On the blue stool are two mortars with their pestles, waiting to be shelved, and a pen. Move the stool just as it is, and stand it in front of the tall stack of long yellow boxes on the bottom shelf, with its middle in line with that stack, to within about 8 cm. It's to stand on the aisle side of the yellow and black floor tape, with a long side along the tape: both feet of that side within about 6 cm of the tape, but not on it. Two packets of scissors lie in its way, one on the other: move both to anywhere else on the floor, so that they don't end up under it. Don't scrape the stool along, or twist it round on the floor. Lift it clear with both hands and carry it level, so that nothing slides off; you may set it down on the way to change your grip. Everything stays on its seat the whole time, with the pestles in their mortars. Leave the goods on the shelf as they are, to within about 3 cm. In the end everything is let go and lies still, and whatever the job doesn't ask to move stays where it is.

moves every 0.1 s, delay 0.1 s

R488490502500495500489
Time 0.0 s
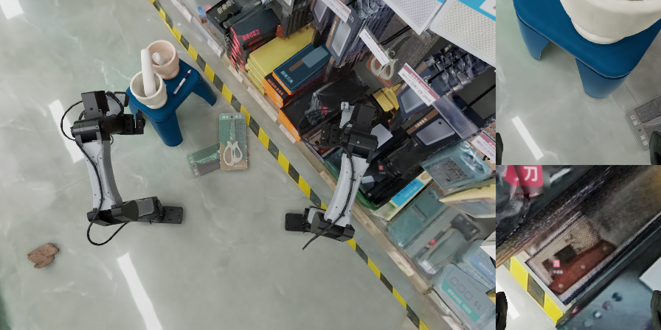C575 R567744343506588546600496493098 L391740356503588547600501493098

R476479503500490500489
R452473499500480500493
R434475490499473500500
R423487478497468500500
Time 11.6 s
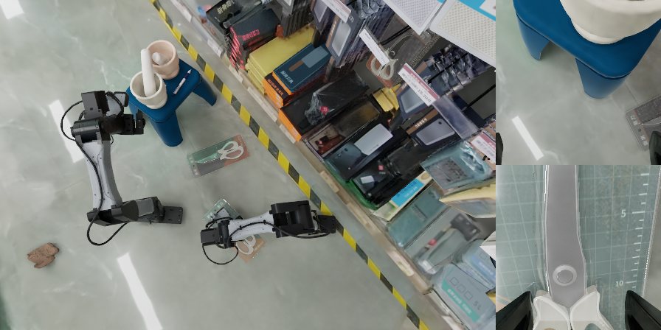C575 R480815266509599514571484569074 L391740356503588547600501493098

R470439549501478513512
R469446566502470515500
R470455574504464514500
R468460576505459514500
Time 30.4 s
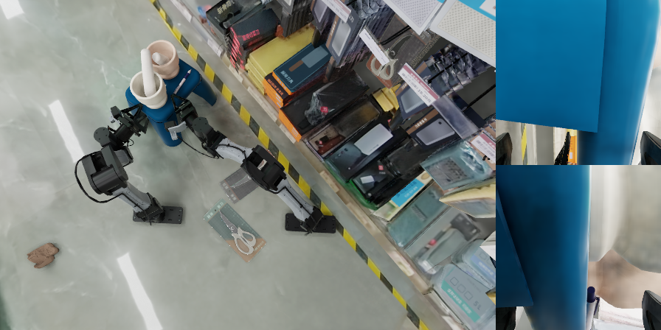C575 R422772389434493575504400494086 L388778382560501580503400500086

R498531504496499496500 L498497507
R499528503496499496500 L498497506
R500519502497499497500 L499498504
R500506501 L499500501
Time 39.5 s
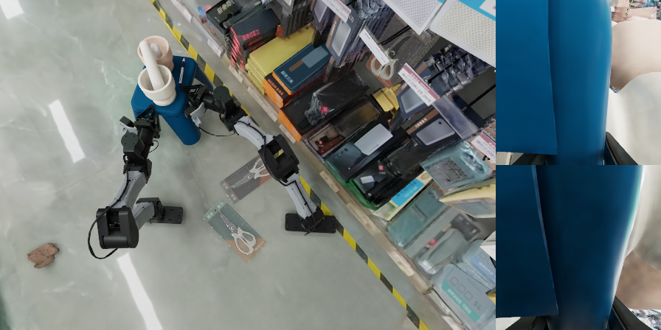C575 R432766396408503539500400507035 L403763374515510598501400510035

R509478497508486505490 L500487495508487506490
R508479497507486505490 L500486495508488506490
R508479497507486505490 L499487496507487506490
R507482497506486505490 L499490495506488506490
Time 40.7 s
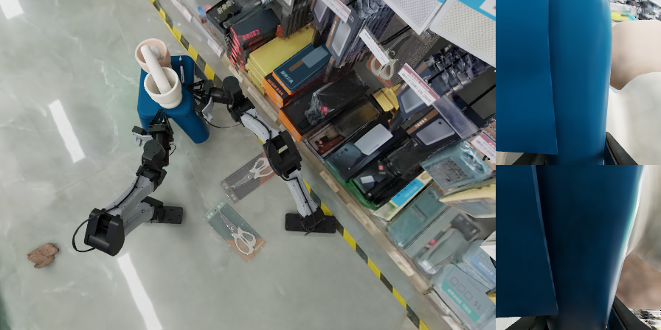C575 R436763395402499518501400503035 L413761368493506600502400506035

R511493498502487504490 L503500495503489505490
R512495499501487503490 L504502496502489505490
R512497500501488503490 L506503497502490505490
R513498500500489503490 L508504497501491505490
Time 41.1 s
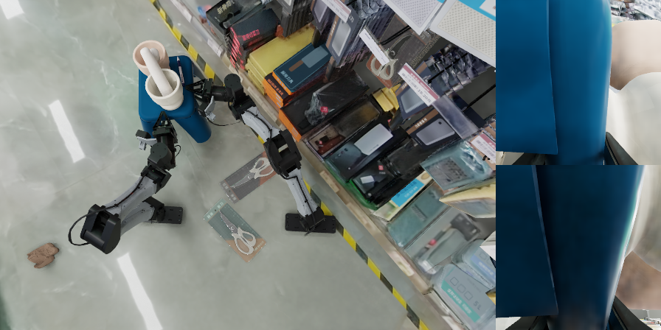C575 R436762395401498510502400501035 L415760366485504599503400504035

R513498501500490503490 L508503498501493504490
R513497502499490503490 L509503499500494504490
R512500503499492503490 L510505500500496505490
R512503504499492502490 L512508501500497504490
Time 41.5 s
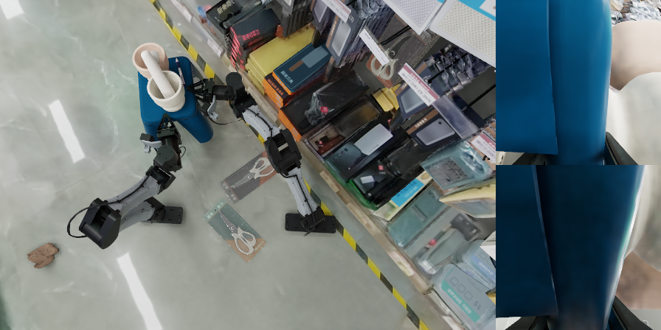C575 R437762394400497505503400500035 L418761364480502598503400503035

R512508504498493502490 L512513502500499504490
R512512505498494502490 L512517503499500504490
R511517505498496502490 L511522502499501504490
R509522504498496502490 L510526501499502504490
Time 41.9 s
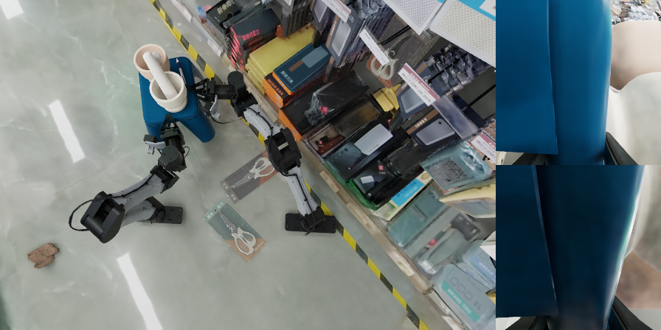C575 R438764395400497503503400499035 L420763365478502597503400502035

R508526503497496502490 L508530500499502504490
R508527503497497502490 L508531500498503504490
R509523502497497502490 L508526500498504504490
R509521502496497502490 L508524499498504504490
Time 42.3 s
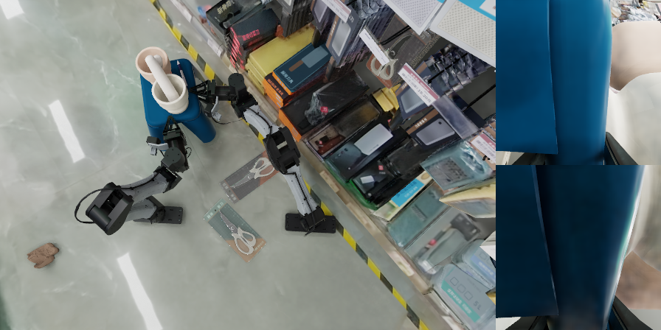C575 R438769395400497502503400499035 L420768365476500597503400501035

R509519501496497502490 L508523499498504504490
R509520501496497501490 L508524499497504504490
R509519501496498501490 L508522499497504503490
R509520501495498501490 L508522499497504503490
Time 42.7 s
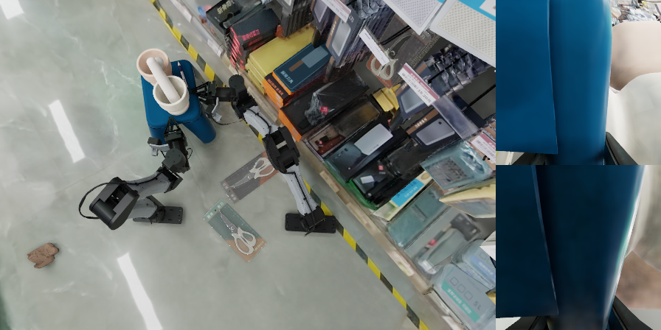C575 R438771395400496502504400498035 L420770365476500597504400500035

R509521501495497501490 L508524499497504503490
R508520501495497501490 L507523499497504503490
R508519500495497501490 L507521498496504503490
R508517500495497501490 L507520498496504503490
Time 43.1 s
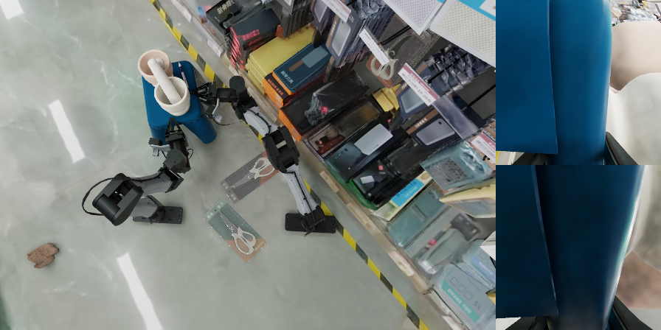C575 R438773396400496502504400498035 L420772365476499597504400500035

R508516500495497501490 L507519498496504504490
R508516500495497501490 L507519498496504504490
R508516500495497501490 L507519498496504504490
R508516500495497501490 L507518498496504504490
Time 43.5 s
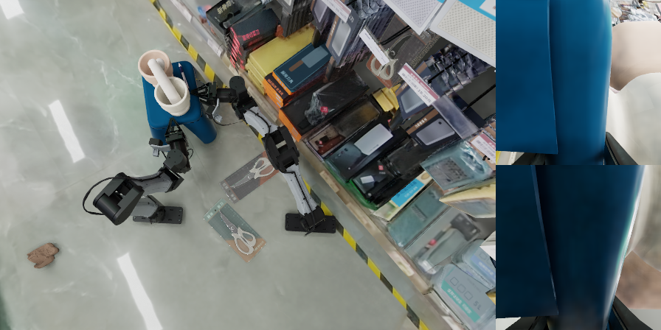C575 R438773396400496502504400498035 L420772365476499597504400500035

R508515500495497501490 L507518498496504503490
R508514499496497501490 L507518498497504503490
R507511499496497500490 L507515498497504503490
R505508498497497500490 L505512498497504503490
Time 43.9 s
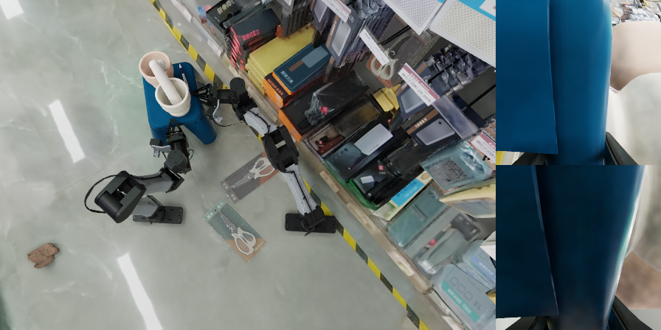C575 R439774396400495501505400498035 L420773365476499597505400500035

R504507498496498500490 L504511498497504503490
R504507498496498500490 L504511498497504502490
R504507499496498500490 L504511499497503502490
R503507499496498499490 L504511500496503502490
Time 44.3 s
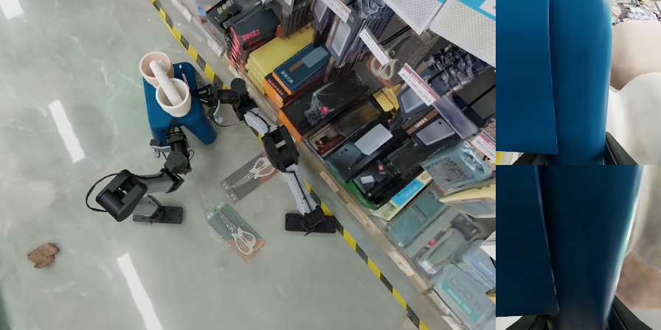C575 R439774395400494500506400497035 L421773365477498597505400500035

R502508500496499499490 L503511500496502502490
R501507500496499498490 L503511500496502502490
R500507500496500498490 L502510500496502502490
R500507501496500498490 L502510500496501502490
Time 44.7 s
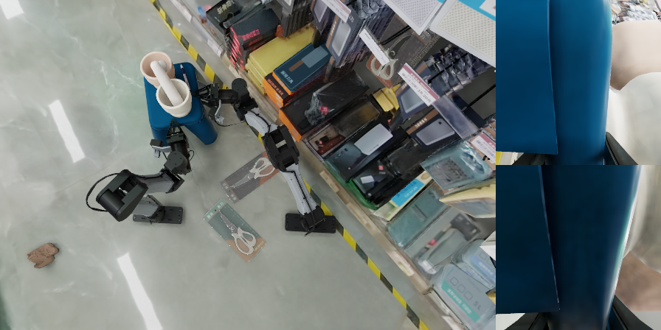C575 R440774395400493499507400497035 L421773365478498598504400499035

R500507501496500498490 L501510500496501503490
R499506501496501498490 L501509500496501503490
R498506501497501499490 L501508500496501503490
R498505501497501499490 L500508500496500503490
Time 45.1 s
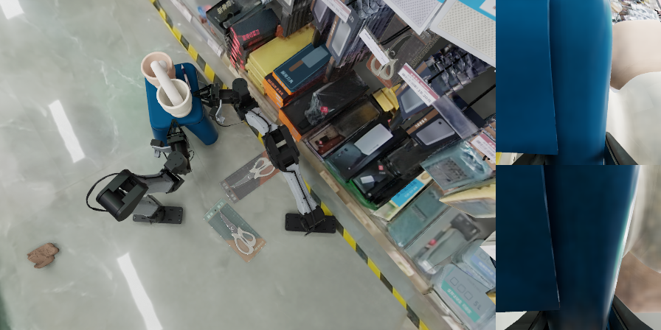C575 R440775395400494498507400498035 L421774365479499598504400499035

R498505501497501499490 L500508500496500503490
R498505501497501499490 L500508500497500503490
R498505501497501499490 L500508500497500503490
R498505501497501499490 L500507500497500503490
R498505501497501499490 L500507500497500503490
R499505502497501499490 L500507500497500503490
R500505502497502499490 L500507500497500503490
R500504502497502499490 L500507500497500503490
R500504502497501499490 L500507500497500503490
R500504503497502499490 L500506500497500503490
R500504503497502499490 L500506500497500502490
R500504502497501499490 L500506500497500502490
R500504502497501499490 L500506500497500502490
R500504502498501499490 L500505500497500502490
R500504502 L500506500497500502490
R500504502 L500506500497500502490
R500504502 L500506500497500502490
R500504502 L500506500497500502490
R500504502 L500506500497500502490
R500503502 L500506500497500502490
R499503501498501499540 L500506500497500502539
R499503501498501499540 L500506500497500502539
R500504501499501499532 L500505500498500502533
R500503501504501499500 L496494499502498500500
R500503501505501499500 L495489499504497499500
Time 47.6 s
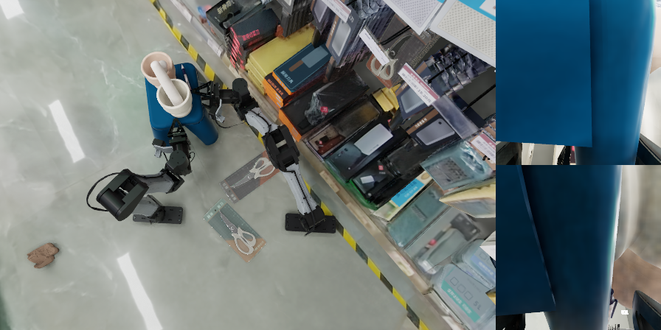C575 R440775395400494498506400505073 L423778365482505598507400506073

R500503501505501499500 L495489499505497498500
R500502501505501500500 L495489499504497498500
R505501501505503500500 L496488495504497499500
R509500502504504500500 L497489490504497499500
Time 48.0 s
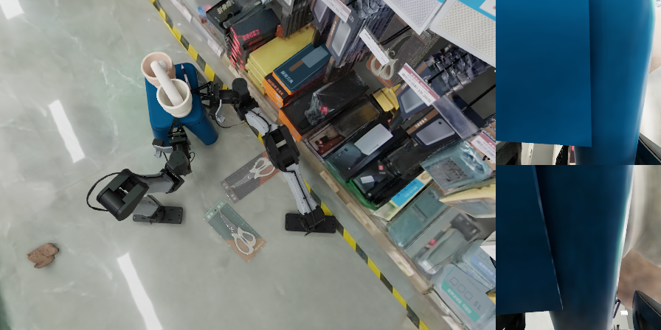C575 R440776395400495499505400503073 L423778365482504598507400506073

R516497502503507500500 L499488484504497499500
R521485502504509502500 L498487479503497498500
R527482504504511502500 L497487477503496498500
R531481507505512502500 L496490476502495499500
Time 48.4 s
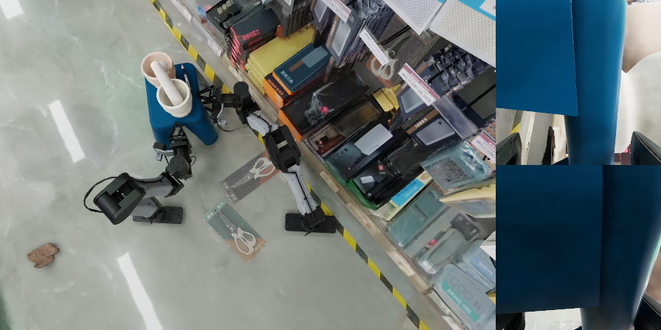C575 R443779393400497504503400505074 L425774359484500599505400501073

R531480519514522500513 L496485478502497500513
R529477529524532497513 L497477481504500501513
R529472527529537492507 L493462486508502503507
R532466522530538489500 L491458491510504507500
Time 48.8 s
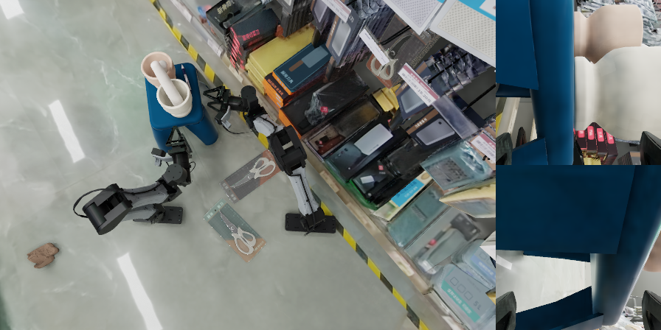C575 R453783398404503527496400497086 L425766353486494599500400493086

R533464508525536486500 L487459498510503516500
R530467496519533485500 L487460504510504523500
R523473480512530485500 L484467511509502533500
R520478471508528486500 L485472515508502539500
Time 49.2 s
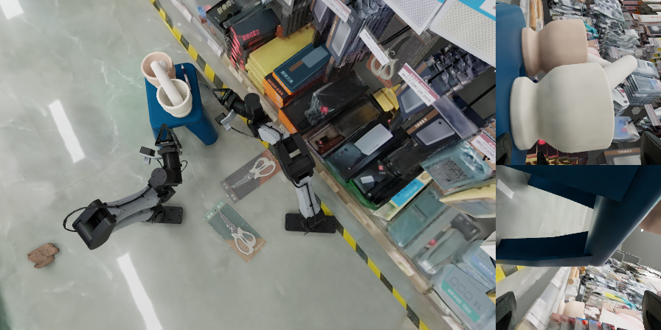C575 R462778397419511557476404485086 L417752353486479597513403481086

R518481465505527489500 L486480518507502543500
R518481463504526491500 L488485519505503545500
R514480463504525494500 L489490520504504543500
R511478463504525496500 L490494520503506541500
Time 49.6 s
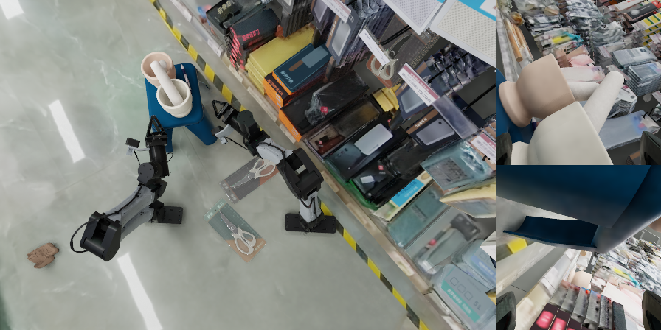C575 R465777383435521573460409491086 L405747359488470595550416479086

R504478464504524500500 L490500523501509534500
R499479465504523504500 L489501525500512528500
R492480468504523508500 L490502527499517518500
R488481470504523511500 L491499529499521511500
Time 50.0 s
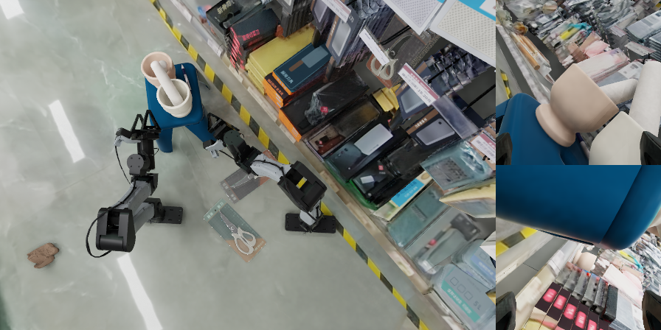C575 R461776369449522583454411495086 L395755367497480598572431488086

R482481475505523515500 L493495531499527502500
R475483480505522518500 L495499533497530494500
R467486486505521521500 L497504532493534485500
R464486488506520524500 L498508531490536480500
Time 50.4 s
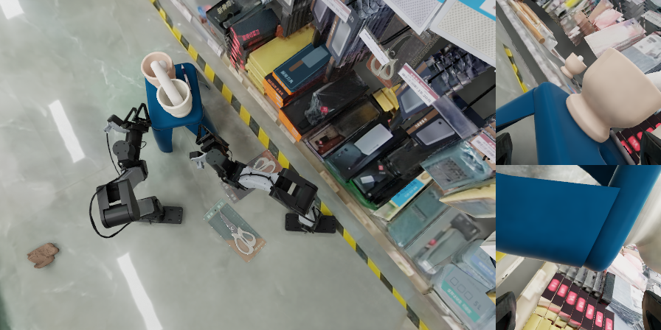C575 R451776359462518591458409500086 L387762379516490598565426482086

R462485490506517527500 L500510527487538474500
R461485492506515529500 L501514524483539471500
R462487496506512530500 L505517519479539469500
R462489499505509530500 L506519515476539468500
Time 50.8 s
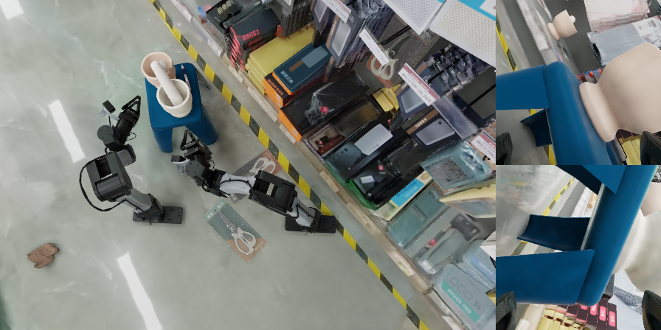C575 R437778355471508595472404500086 L383770390545497589536409479086

R466492502504506527500 L507519510475535470500
R470493503504503524500 L505520506474530473500
R481490501503502520500 L504512500481521482500
R489488499503501516500 L502505498488513489500
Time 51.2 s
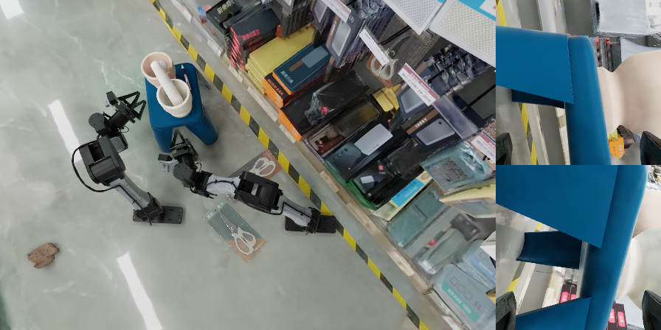C575 R428781357474502597486401499086 L384776395568500573507401493086

R494486497502501513500 L500501497493507494500
R495485497502500513500 L498500500496504496500
R495487497502500512500 L496500501497503497500
R495488497502500511500 L495500502497502497500
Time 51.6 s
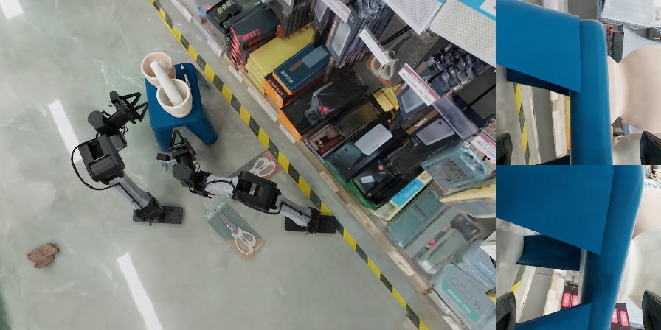C575 R427780357474501597489401498086 L385777394572500569503400497086

R495489497502500509500 L495500502
R496493498501500507500 L497501502
R499497500501500504500
hold
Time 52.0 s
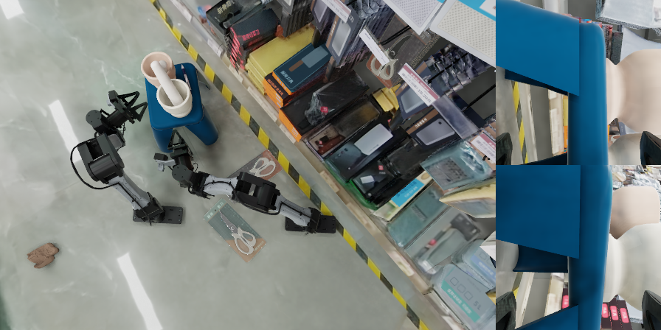C575 R426777356474497597498400496086 L384776394573500568501400499086

R500502501
R501502501
R501502501
hold
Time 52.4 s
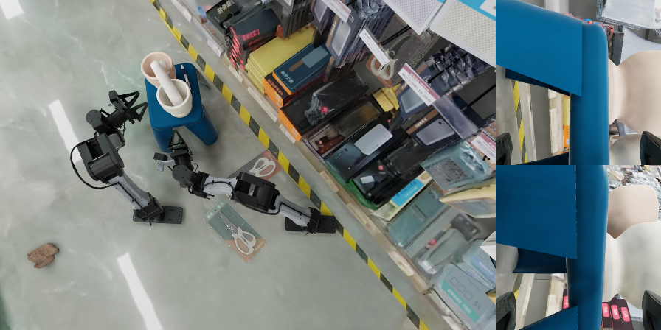C575 R426777356474496597499400496086 L384777394573500568501400500086

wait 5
R501502506 L505501501501501501500
R501503512500500500500 L510502502501502501500
R500503515 L513502504502503502500
R500503519500499501500 L515502505502504502500
R498500521 L516501507503504502500
R495497520500498502500 L515500508502503502500
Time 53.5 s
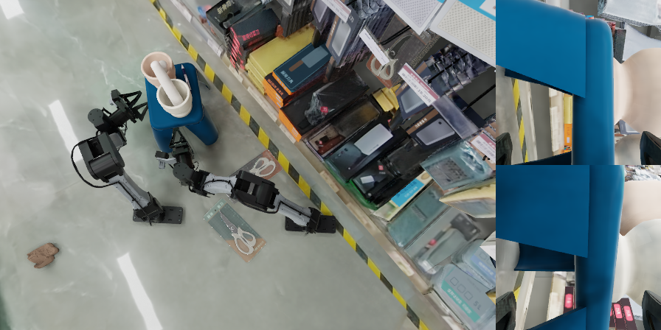C575 R427779360477497597498400496086 L387777396575500566501400499086

R492496518500497502500 L514500508502503502500
R491497516500496501500 L513499509503502502500
R491500516499496500500 L512500509503502502500
R491502517499496499500 L512501509502502502500
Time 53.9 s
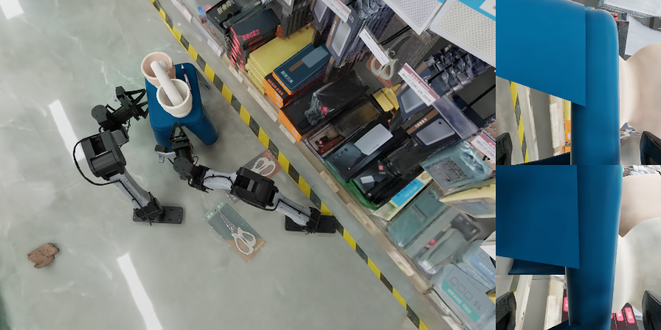C575 R426777364477495597501400495086 L391778398578500563502400499086

R492503516499497499500 L511500508502502502500
R492504514499497498500 L509499508503501502500
R493504510498497498500 L506501506
R494504506498497498500 L504502504
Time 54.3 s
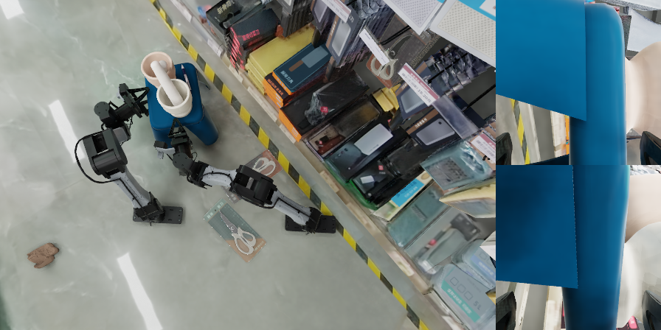C575 R425777368477495597501400495086 L394778400580500561502400498086

R495503504499497498500 L503500503
R495502504499497499500 L503498503
R495502504499497499500 L503498503
R495502504499497499500 L502498502
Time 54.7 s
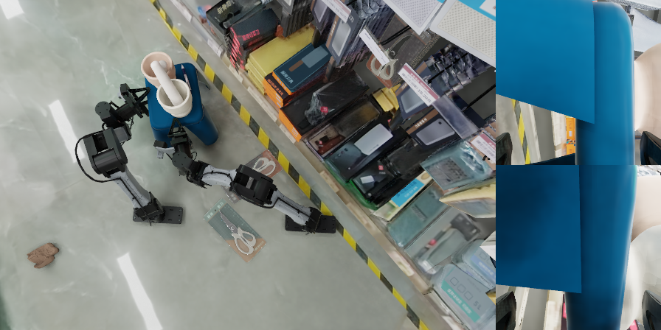C575 R425777368476496597500400496086 L394778400580501560502400498086

R496502504 L500498502
R498502503 L499498501
R499502502 L499498501
hold
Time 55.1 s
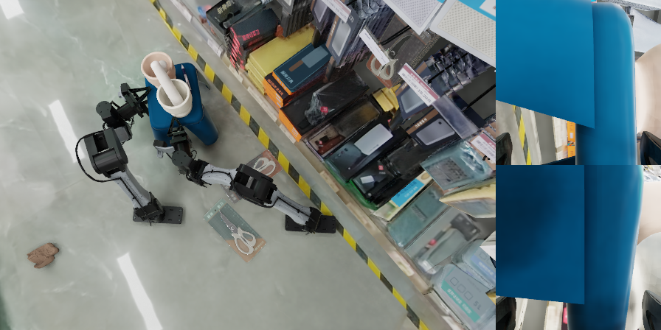C575 R424778369474497597499400496086 L394778400579501561503400497086

hold
hold
hold
hold
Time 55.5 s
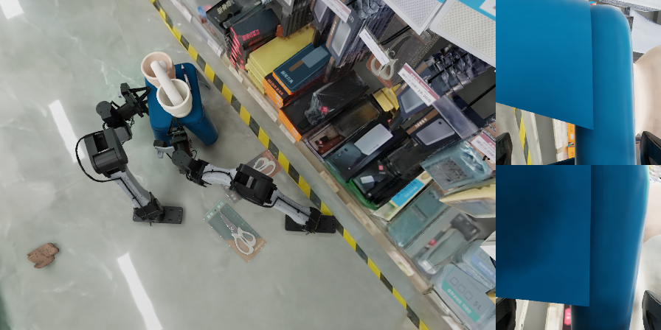C575 R424778369474497596500400497086 L394778401579500562503400496086

hold
hold
R501492499500500500475 L500492499500500500475
R501485500500500500475 L500486499499500500475
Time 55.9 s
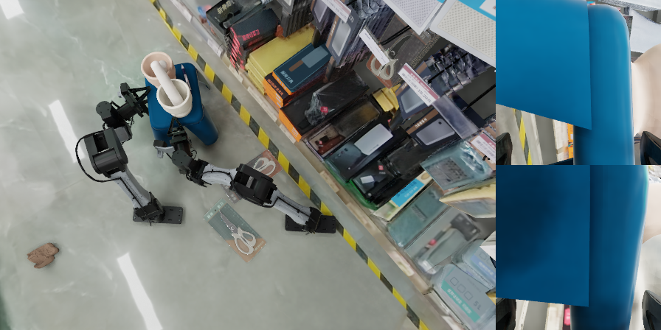C575 R424778369474497596499400497075 L394778401579500562503400496075

R501485499500500501460 L500486499500500500460
R501485499500500501460 L500490499498500500460
R502492499500500499460 L500496499497500499460
R502499498499500497466 L500503499495500498464
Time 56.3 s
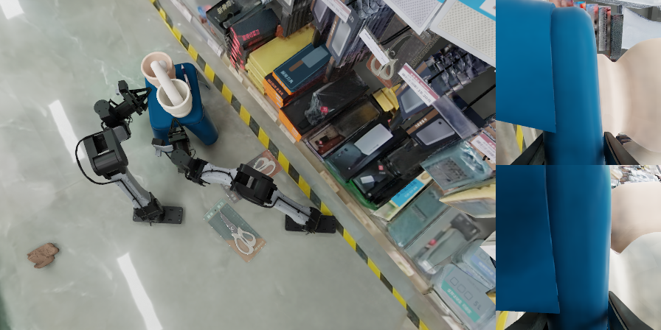C575 R423775369474495596502400496035 L394773401579499562505400492036

R502499498499500497466 L500503499495500498464
R503499498499500497466 L500503499495500498464
R503497499499500497490 L500500499495500498490
R502494498 L500498499495500498490
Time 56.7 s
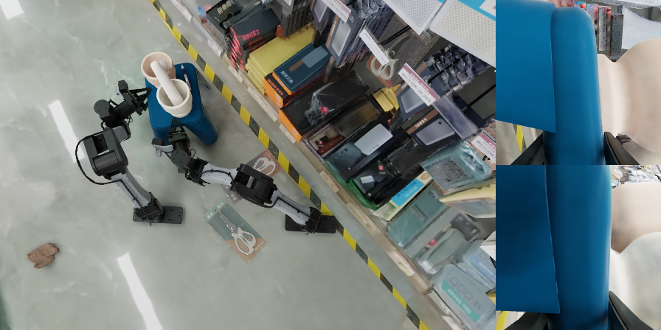C575 R423775369474495596502400496035 L394773401579500562505400493036

R502490498 L500493499496500498490
R502485498 L500489499497500498490
R502480498 L500483499
R502474499 L500477499
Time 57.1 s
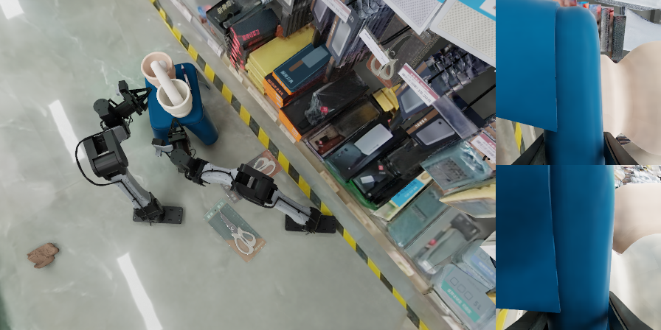C575 R423775369474497597500400497035 L394774401579501562504400496035

R502468499 L500471499
R501462498 L500466500
R500457498 L500461500
R500454498 L500456499
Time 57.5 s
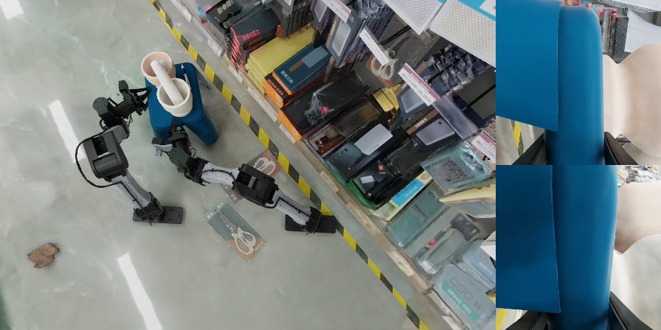C575 R424774370475499597499400499035 L394773401579503562504400499035

R501453497502499502490 L500454499503501500490
R501452497503499502490 L500453499504501500490
R501454497504499502490 L500454498505501500490
R501456497505499502490 L500455498506501500490
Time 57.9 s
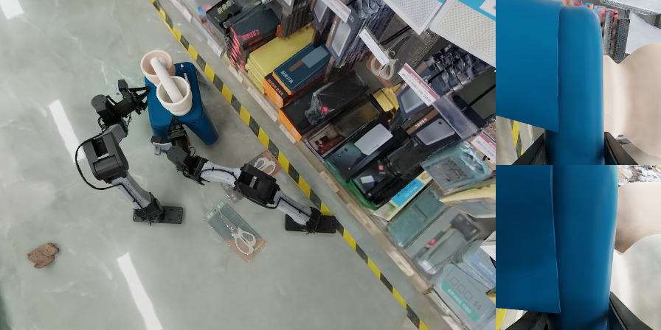C575 R424772370475502597499400501035 L394772401579504562504400502035

R501457496505499502490 L500456498506500500490
R501457496505499502490 L500456499506500500490
R501457496505499502490 L500456499506500500490
R500458496505499502490 L500456498507501499490
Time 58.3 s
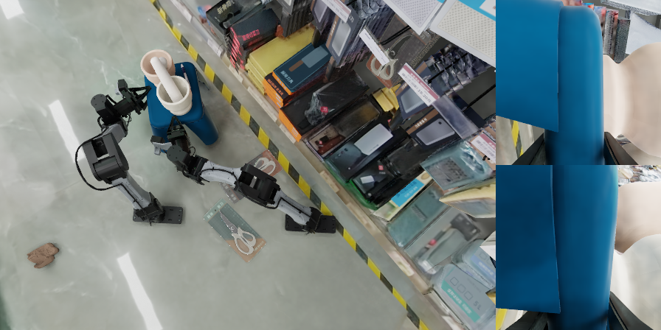C575 R424772370475502597498400502035 L394772401578505562504400503035

R500460497506499502490 L500457499507501500490
R500463498506500502490 L500459499508501500490
R500467497506500503490 L500461499509501501490
R500472496505500502490 L500468499508501501490
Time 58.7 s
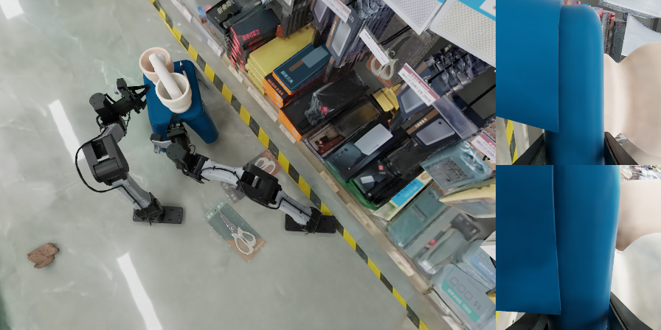C575 R424766370475501597498400500035 L394767401578504562503400503035

R499482496504500502490 L501479499507501501490
R499492497503500502490 L501491500505501502490
R498499497 L500499500504500502490
R497501497 L500502500503500502490
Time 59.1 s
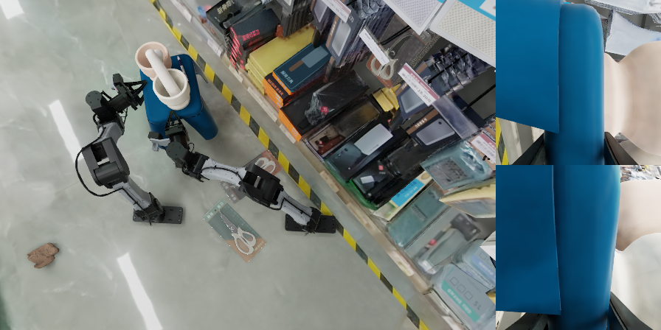C575 R425761370474498597498400498035 L394761401579501562502400500035

R497502497 L500502500503500502490
R498502498 L500503500503500502490
R498503498 L500504500503500502490
R498503498 L499504501503500502490
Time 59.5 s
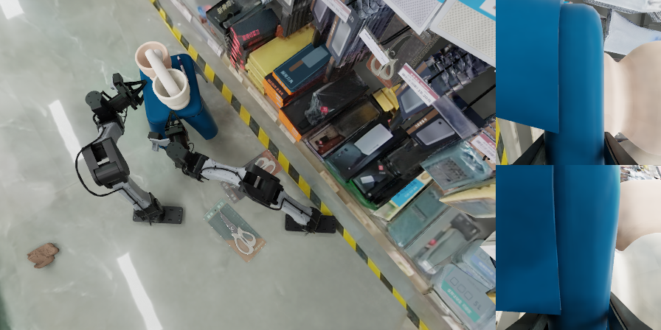C575 R425761370475498597498400497035 L394760401579501561502400499035

R498503499 L499504501502500502490
R498503499 L499505501
R498503500 L499505501
R499503500 L499505501
R499503499500499502490 L499505501502498502490
R499503499500498502490 L500504501501497502490
